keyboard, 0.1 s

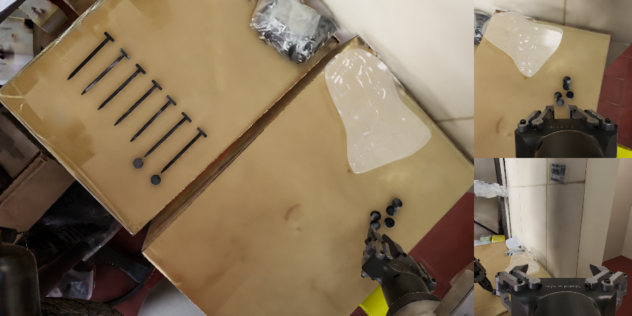R 482 524 -184, -25 25 93, 97 0 26, 102. L 285 646 -147, 16 94 31, 88 1 -48, 22. Camera 729, 12 99 -6, 99 -12 0

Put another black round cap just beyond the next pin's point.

L> d1 f3 w1
